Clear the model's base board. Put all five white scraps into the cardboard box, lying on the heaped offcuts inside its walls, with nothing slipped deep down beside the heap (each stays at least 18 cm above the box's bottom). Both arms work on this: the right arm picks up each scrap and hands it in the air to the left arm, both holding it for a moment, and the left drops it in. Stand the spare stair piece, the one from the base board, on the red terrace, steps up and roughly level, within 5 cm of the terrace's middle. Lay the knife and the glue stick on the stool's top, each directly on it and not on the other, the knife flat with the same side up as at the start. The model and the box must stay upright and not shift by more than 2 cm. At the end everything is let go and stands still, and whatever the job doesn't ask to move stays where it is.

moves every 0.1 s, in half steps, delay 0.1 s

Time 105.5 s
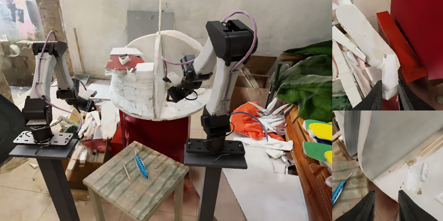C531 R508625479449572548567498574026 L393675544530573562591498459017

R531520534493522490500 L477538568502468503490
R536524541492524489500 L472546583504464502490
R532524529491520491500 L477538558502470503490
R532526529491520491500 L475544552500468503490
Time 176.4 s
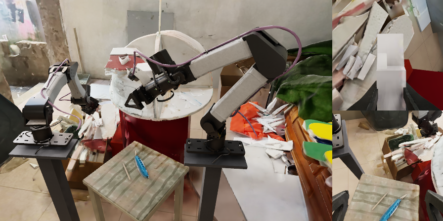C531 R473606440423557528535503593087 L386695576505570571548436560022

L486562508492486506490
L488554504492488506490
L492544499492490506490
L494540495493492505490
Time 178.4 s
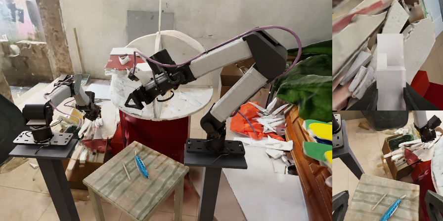C531 R473606440423557528535503593087 L384709579498574568545441566022

L500496503
L500496503
L500496503
L500496503
L500496503
L500496503
L500496503502502499524
L500496503502500499524
L500496503502500499520
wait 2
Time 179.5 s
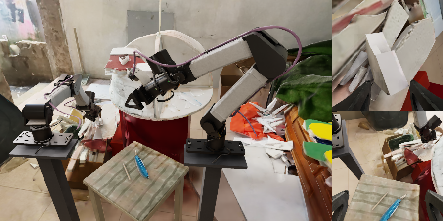C531 R473606440423557528535503593087 L384709579498573568545440566045

hold
L500480490
L501464480
L498428462
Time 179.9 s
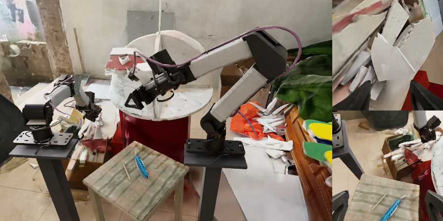C531 R473606440423557528535503593087 L384711574498576566545442568045

L498376472507502500500
L497340485516502499500
L498326497522502500500
L497360502520502501500
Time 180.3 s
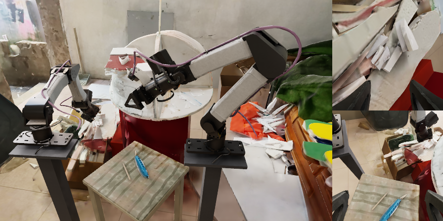C531 R473606440423557528535503593087 L385695565499577564545443569045

L494402495513500501500
L495448496507500500500
L494476495
L494482499
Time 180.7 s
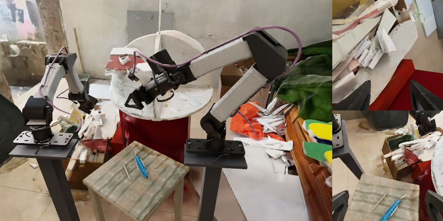C531 R473606440423557528535503593087 L385686564499574567545440566045

L493480505
L493480505
L493480505
L493480505
L495480506
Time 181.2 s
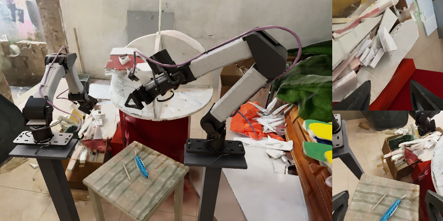C531 R473606440423557528535503593087 L385685564499574568545440566045

L496486505
L498496501
L500504497
L500506497
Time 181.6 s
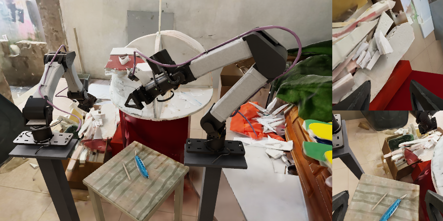C531 R473606440423557528535503593087 L384682565499573569545439565045

L500506497
L500506497
L500506497
L500506497
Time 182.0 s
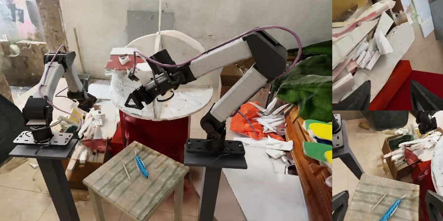C531 R473606440423557528535503593087 L384682565499573569545439565045

L500504497
L500504497
L500504497
L500504497
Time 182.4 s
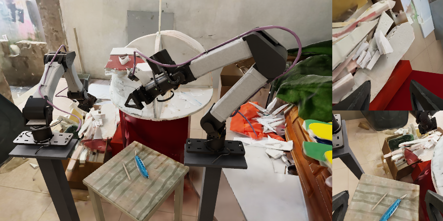C531 R473606440423557528535503593087 L384682565499573569545439565045

L500504497
L500504497
L500504497
L500504497
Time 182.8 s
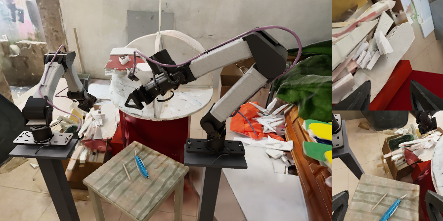C531 R473606440423557528535503593087 L384682565499573569545439565045

L500504497
L500504497
L500504497
L500504497
done
